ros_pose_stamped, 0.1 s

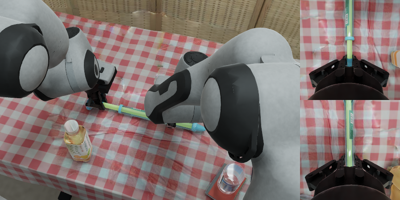R 476 -50 27, 1 14 -99, 100 -4 0, 28. L 486 202 24, 0 -17 -99, -100 3 0, 17. Camera -54 -105 927, 55 13 -83, 24 -97 0
right_pose: {position: {x: 0.4764, y: -0.0505, z: 0.0265}, orientation: {x: -0.719, y: -0.691, z: -0.052, w: 0.048}}
right_gripper: {position: 0.0281}
left_pose: {position: {x: 0.4860, y: 0.2021, z: 0.0241}, orientation: {x: 0.692, y: -0.717, z: 0.061, w: 0.061}}
left_gripper: {position: 0.0173}

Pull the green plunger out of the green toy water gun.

right_pose: {position: {x: 0.4760, y: -0.0510, z: 0.0266}, orientation: {x: -0.719, y: -0.691, z: -0.052, w: 0.048}}
right_gripper: {position: 0.0004}
left_pose: {position: {x: 0.4872, y: 0.2422, z: 0.0250}, orientation: {x: 0.692, y: -0.717, z: 0.061, w: 0.062}}
left_gripper: {position: 0.0000}
